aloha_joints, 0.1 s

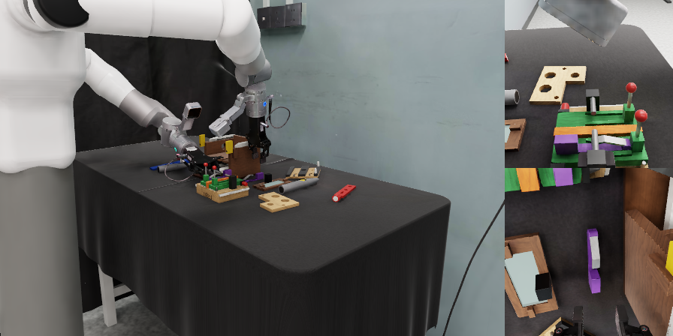R joints 88 16 -109 -56 -23 -36 44, 560 -63 76, 21 18 -96, 4 98 19, 30. L joints -66 27 113 -61 -65 -28 -39, 409 -48 47, -1 -95 -31, -100 1 0, 16. Camera -209 -975 360, 61 75 -26, 77 -63 -1
[-1.156, 0.468, 1.980, -1.068, -1.140, -0.483, -0.677, 0.23, 1.531, 0.276, -1.908, -0.985, -0.400, -0.630, 0.770, 0.42]

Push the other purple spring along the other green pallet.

[-1.156, 0.468, 1.980, -1.068, -1.140, -0.483, -0.677, 0.00, 1.530, 0.275, -1.910, -0.978, -0.407, -0.631, 0.766, 0.42]
